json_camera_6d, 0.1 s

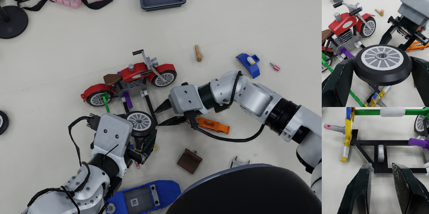R 0 22 675, -83 38 39, -33 -92 21, 24. L -43 35 580, 43 -56 71, 89 41 -22, 64. Camera 684, 0 -34 -94
{"right": {"position": [0.000, 0.022, 0.675], "rotation": [-0.443, -0.044, -0.895, -0.327, -0.922, 0.207], "gripper": 0.024}, "left": {"position": [-0.043, 0.035, 0.580], "rotation": [0.169, -0.723, -0.670, 0.886, 0.409, -0.218], "gripper": 0.064}}

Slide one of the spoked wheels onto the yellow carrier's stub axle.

{"right": {"position": [-0.001, 0.021, 0.674], "rotation": [-0.440, -0.046, -0.897, -0.324, -0.923, 0.206], "gripper": 0.024}, "left": {"position": [-0.050, 0.034, 0.587], "rotation": [0.215, -0.721, -0.658, 0.895, 0.415, -0.162], "gripper": 0.052}}
